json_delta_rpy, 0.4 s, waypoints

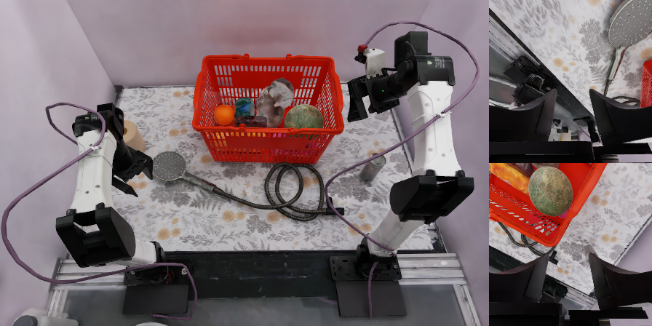R 357 -285 299, 47 32 -82, 44 -89 -9, 70. L 205 336 194, 1 9 -100, 86 -51 -4, 59. Camera -185 28 947, 51 1 -86, -1 -100 -3

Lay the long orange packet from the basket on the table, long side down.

{"right": {"position": {"x": 52.3, "y": 101.0, "z": -11.1}, "rotation": {"roll": 0.1, "pitch": -5.0, "yaw": 25.3}}, "left": {"position": {"x": -0.1, "y": -0.1, "z": -0.1}, "grip": 0.68}}
